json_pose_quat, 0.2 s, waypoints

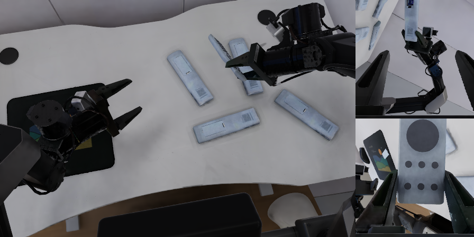R 412 -191 147, 29 66 -69, -27 -63 -73, 49. L 376 63 159, 47 -87 -15, 49 12 86, 75. Camera 102 -1 778, 32 -5 -95, -15 -99 0
{"right": {"position": [0.412, -0.191, 0.147], "rotation": [0.386, -0.900, 0.184, -0.083], "gripper": 0.049}, "left": {"position": [0.376, 0.063, 0.159], "rotation": [0.650, 0.664, 0.369, -0.004], "gripper": 0.075}}

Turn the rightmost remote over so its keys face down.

{"right": {"position": [0.406, -0.170, 0.154], "rotation": [0.418, -0.886, 0.188, -0.064], "gripper": 0.035}, "left": {"rotation": [0.650, 0.665, 0.369, -0.003]}}
